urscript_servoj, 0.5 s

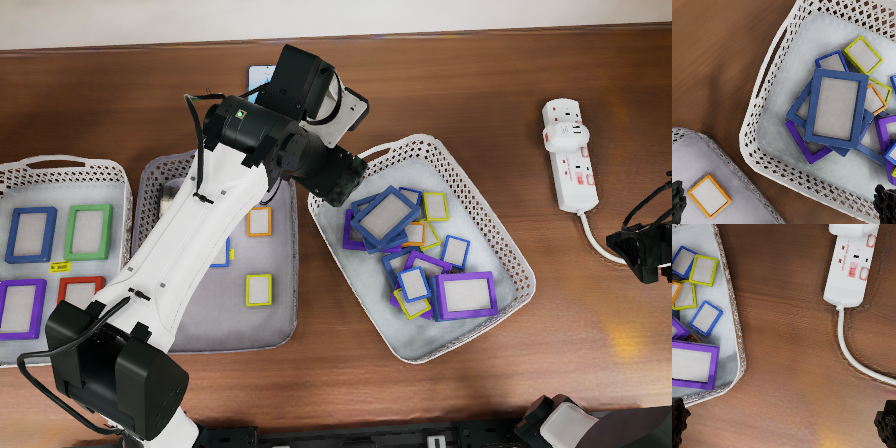R joints -47 77 78 -79 -31 -54, 237 -372 251, 50 22 -84, 22 -97 -12, 88. L joints -29 103 98 -60 8 12, 370 27 222, 31 -33 -89, -67 -74 4, 88. Camera 16 28 905, 36 -1 -93, -4 -100 -1
servoj([-0.8264, 1.3440, 1.3653, -1.3757, -0.5447, -0.9444]) # right
rq_move(0) # right
servoj([-0.5031, 1.7995, 1.7099, -1.0385, 0.1369, 0.2053]) # left
rq_move(0) # left

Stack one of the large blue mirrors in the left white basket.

servoj([-0.8352, 1.3471, 1.3954, -1.3848, -0.5767, -0.9667]) # right
servoj([-0.6314, 2.1617, 1.9777, -1.1579, 0.1760, 0.2007]) # left
